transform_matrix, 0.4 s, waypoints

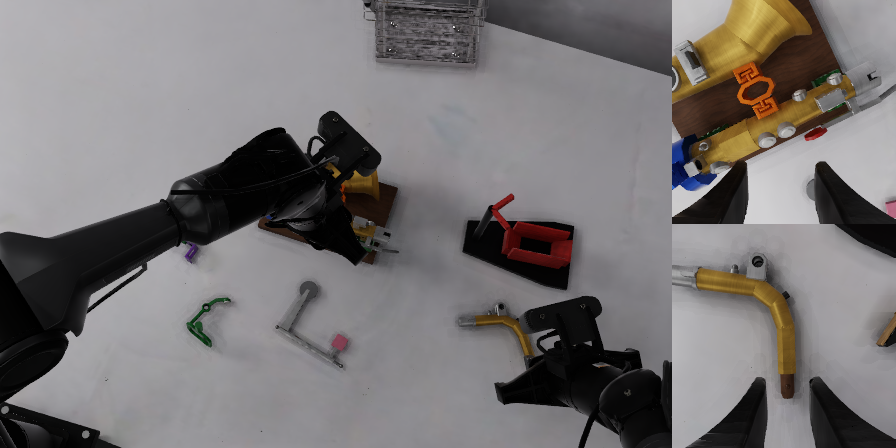R 305 -232 42, 29 24 -93, 56 -83 -4, 21. L 364 75 116, 22 -6 -97, -45 -89 -4, 35. Camera 91 -45 899, 32 12 -94, 34 -94 0
right matrix: 0.777 0.557 0.294 0.305 0.505 -0.830 0.238 -0.232 0.376 -0.037 -0.926 0.042; gripper: 0.021
left matrix: 0.867 -0.447 0.220 0.364 -0.445 -0.893 -0.064 0.075 0.225 -0.042 -0.973 0.116; gripper: 0.035

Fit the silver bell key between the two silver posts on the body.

right matrix: 0.777 0.557 0.293 0.305 0.505 -0.830 0.238 -0.232 0.376 -0.037 -0.926 0.042
left matrix: 0.553 -0.819 0.151 0.316 -0.812 -0.571 -0.122 0.072 0.186 -0.055 -0.981 0.122
